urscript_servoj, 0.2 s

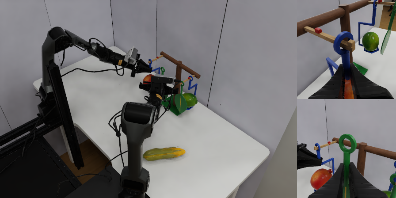R joints 34 91 -39 1 -48 -3, 377 -54 287, 83 55 -1, 55 -83 0, 8. L joints -10 104 -56 64 -43 -41, 441 96 219, 62 -73 -29, -77 -64 -1, 10. Camera -341 -748 1080, 50 54 -68, 74 -68 0
servoj([0.5918, 1.5959, -0.6793, 0.0195, -0.8403, -0.0458]) # right
rq_move(234) # right
servoj([-0.1707, 1.8188, -0.9789, 1.1131, -0.7550, -0.7151]) # left
rq_move(231) # left

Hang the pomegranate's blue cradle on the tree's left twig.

rq_move(255) # right
servoj([-0.1671, 1.8585, -1.0450, 1.1386, -0.7475, -0.7475]) # left
rq_move(255) # left
